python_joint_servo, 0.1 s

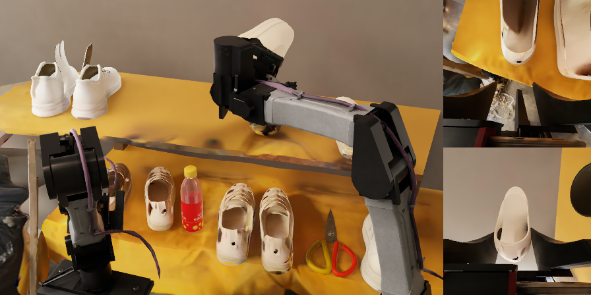R joints 63 110 104 5 77 108, 370 70 468, 97 -24 0, 7 28 -96, 66. L joints 36 64 4 13 13 13, 194 414 33, 67 21 -71, 31 -95 1, 86. Camera -592 -130 827, 82 23 -52, 27 -96 0
right.servo_j([1.102, 1.926, 1.819, 0.090, 1.341, 1.879])
right.gripper.move(0.066)
left.servo_j([0.636, 1.110, 0.070, 0.223, 0.229, 0.226])
left.gripper.move(0.086)

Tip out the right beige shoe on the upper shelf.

right.servo_j([1.111, 1.889, 1.861, -0.112, 1.265, 1.799])
right.gripper.move(0.026)
left.servo_j([0.643, 1.116, 0.096, 0.223, 0.261, 0.243])
left.gripper.move(0.087)
